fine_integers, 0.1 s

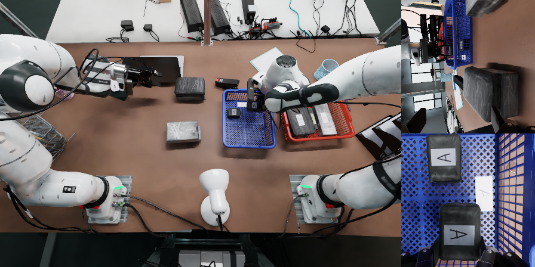R 440 -269 69, 0 2 -100, 100 -7 0, 54. L 554 259 166, -1 -94 -33, 2 33 -94, 88. Camera -11 34 933, 32 2 -95, 0 -100 -2
43990,-26892,6930,-22852,-21338,-229,5367,55420,25888,16630,-351,-25581,18216,8836

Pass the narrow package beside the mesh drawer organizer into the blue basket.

44116,-26673,3044,-22661,-21683,49,1364,57496,24489,12112,-392,-25518,17820,8880
